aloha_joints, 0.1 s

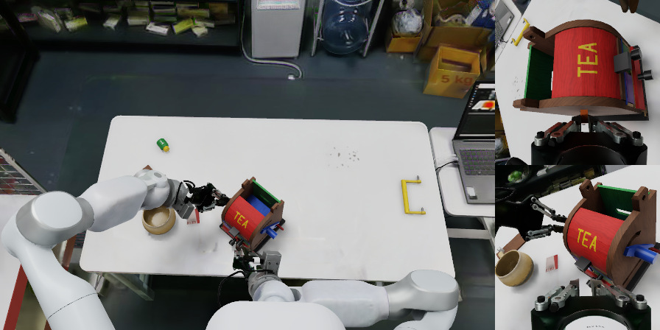R joints -9 55 -61 127 101 12 73, 394 43 156, 64 31 -70, 5 -93 -37, 17. L joints 139 56 -61 -82 -20 -27 3, 550 82 121, 21 -65 -73, -60 50 -62, 11. Camera 48 -13 1338, 46 3 -89, 3 -100 -2
[2.417, 0.980, -1.066, -1.427, -0.352, -0.470, 0.058, 0.12, -0.165, 0.962, -1.064, 2.208, 1.759, 0.204, 1.276, 0.19]

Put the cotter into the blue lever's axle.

[2.419, 0.981, -1.068, -1.428, -0.353, -0.468, 0.060, 0.28, -0.165, 0.962, -1.064, 2.208, 1.759, 0.204, 1.276, 0.20]
